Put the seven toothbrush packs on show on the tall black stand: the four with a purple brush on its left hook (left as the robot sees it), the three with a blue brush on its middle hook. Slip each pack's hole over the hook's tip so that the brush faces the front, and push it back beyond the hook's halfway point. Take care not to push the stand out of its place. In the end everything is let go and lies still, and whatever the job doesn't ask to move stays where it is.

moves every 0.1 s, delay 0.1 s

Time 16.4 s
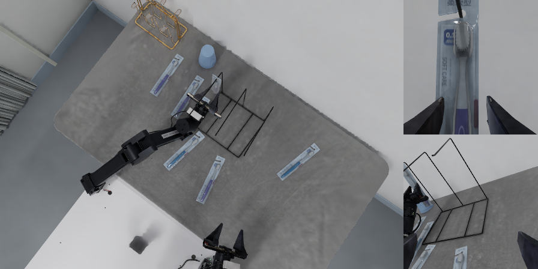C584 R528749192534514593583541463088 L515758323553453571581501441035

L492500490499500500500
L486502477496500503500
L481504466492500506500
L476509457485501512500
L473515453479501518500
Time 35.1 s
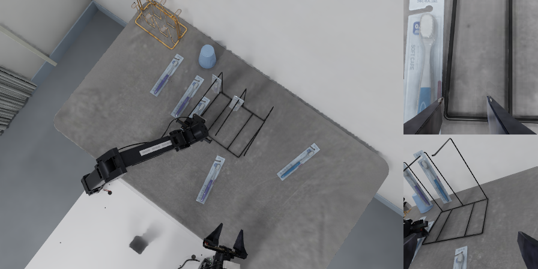C584 R528749192534514593583541463088 L499798292529585543583500444036

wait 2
L498501505
L495502509
L492504514
L490505516
L492506516
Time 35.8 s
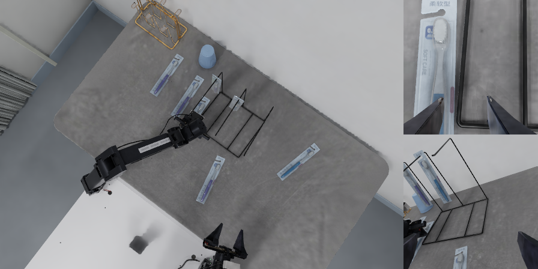C584 R528749192534514593583541463088 L496799297529585544583500445036

L493508514500501500500
L496509509
L497511505
L499510502
L500509501
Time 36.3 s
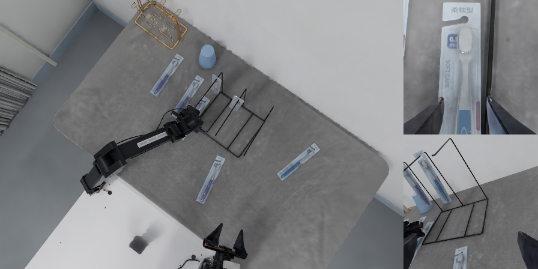C584 R528749192534514593583541463088 L493802302529585544583500445036

L500507499
L500505499
L500504499
L500504499
L500504499
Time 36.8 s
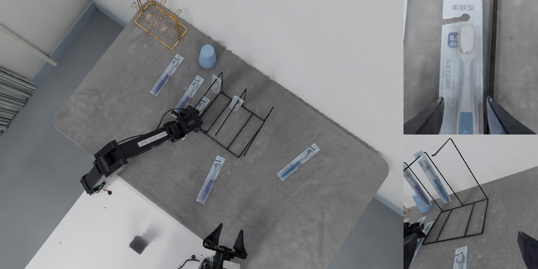C584 R528749192534514593583541463088 L493803302529585544583500445036

L501503499
L500502499
L500502499
L500502499
L500502499
hold
L499502499
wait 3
R504502503498501501460 L499501500500499500464
